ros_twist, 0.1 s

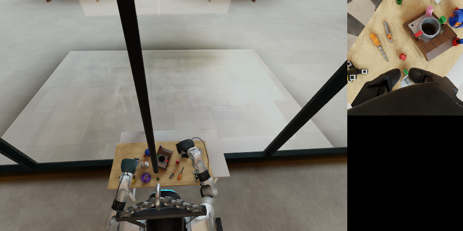R 370 -98 194, -7 30 -95, 81 57 12, 13, tips -25 69 123, -24 89 121, -58 39 53. L 308 179 157, 27 -6 -96, 89 -37 28, 24, tips 13 64 125, 12 90 123, 46 35 50. Camera -75 -17 1056, 66 -4 -75, -5 -100 1

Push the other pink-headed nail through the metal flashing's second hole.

right_twist: {linear: {x: -0.003, y: -0.070, z: 0.014}, angular: {x: 0.19, y: -0.12, z: -0.03}}
right_gripper: {position: 0.020}
right_thumb: {thumb_x: 0.000, thumb_y: 0.000, thumb_z: 0.000}
right_index: {index_x: 0.000, index_y: 0.000, index_z: 0.000}
right_middle: {middle_x: 0.000, middle_y: 0.000, middle_z: 0.000}
left_twist: {linear: {x: -0.074, y: 0.170, z: -0.070}, angular: {x: 0.77, y: 0.28, z: -0.47}}
left_gripper: {position: 0.030}
left_thumb: {thumb_x: 0.000, thumb_y: 0.000, thumb_z: 0.000}
left_index: {index_x: 0.000, index_y: 0.000, index_z: 0.000}
left_middle: {middle_x: 0.000, middle_y: 0.000, middle_z: 0.000}
